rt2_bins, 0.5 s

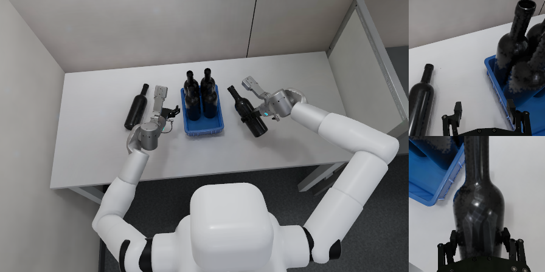R 536 -168 149, 34 28 -90, 58 -81 -3, 67. L 586 179 175, 79 -18 -58, -24 -97 -2, 70. Camera -23 44 1222, 40 -1 -91, -7 -100 -2

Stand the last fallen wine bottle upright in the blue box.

0 126 147 156 174 69 128 157 144 174 114 134 156 125 1
